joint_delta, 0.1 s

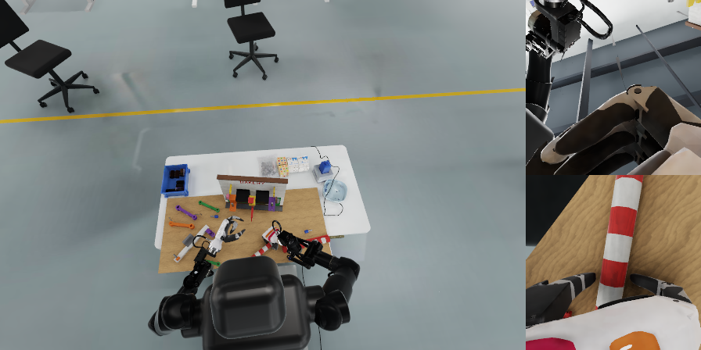R joints 31 -20 24 89 -119 28 -20, 296 -65 25, -32 8 -94, 69 71 -17, 35, tips -25 116 190, -27 171 196, -32 130 140, -50 131 137, -69 135 136. L joints 5 11 -55 -91 74 1 -31, 323 55 296, 5 -94 33, 95 15 28, 33, tips 25 120 190, 26 173 196, 33 132 138, 50 134 137, 68 137 134. Camera 8 -25 1314, 49 -1 -87, -2 -100 0

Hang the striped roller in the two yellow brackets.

R500500500500500500500491t500503499i500498500 L500500500500500500500506t500500500i500500500
